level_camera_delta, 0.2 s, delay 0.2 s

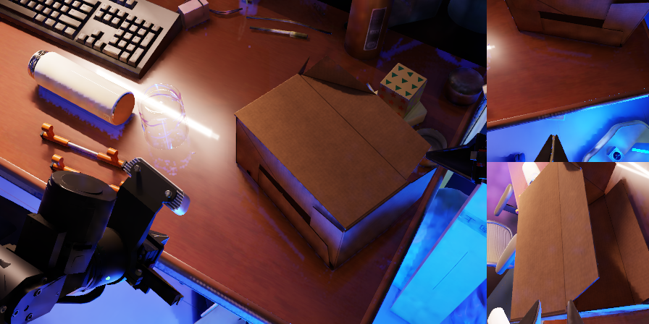R 248 685 417, -79 47 39, 60 72 35, 18. L -109 655 286, 43 76 49, 75 -1 -66, 0. Camera 874, -1 86 52, 100 2 0

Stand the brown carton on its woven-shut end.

R516512505495514533499 L499503500499499502500
